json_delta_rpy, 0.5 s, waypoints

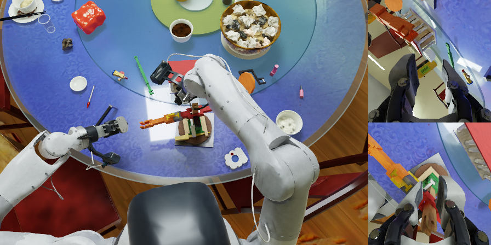R 499 5 238, 21 31 -93, 84 -55 1, 19. L 422 209 160, 46 -73 -50, 7 59 -80, 34. Camera 58 -22 1139, 36 1 -93, 1 -100 -1

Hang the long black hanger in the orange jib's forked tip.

{"right": {"position": {"x": 0.0, "y": -0.2, "z": -0.2}, "rotation": {"roll": -0.1, "pitch": 0.0, "yaw": 0.0}, "grip": 0.16}, "left": {"position": {"x": 42.1, "y": 49.8, "z": -20.1}, "rotation": {"roll": 26.3, "pitch": 7.4, "yaw": -17.5}, "grip": 0.28}}
